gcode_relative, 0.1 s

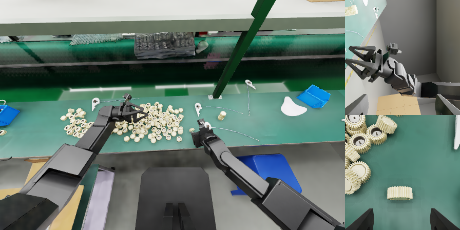R 440 -109 65, 67 25 -70, 36 -93 1, 51. L 483 159 204, 1 -100 9, -14 8 99, 60. Base. Camera 218 24 641, 50 0 -87, 0 -100 0

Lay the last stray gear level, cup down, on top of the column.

T1 G91 G1 X1.0 Y0.3 Z0.2 A0.1 B-0.2 C0.0 S50.6
T2 G91 G1 X0.0 Y0.0 Z0.0 A0.0 B0.0 C0.0 S60.2
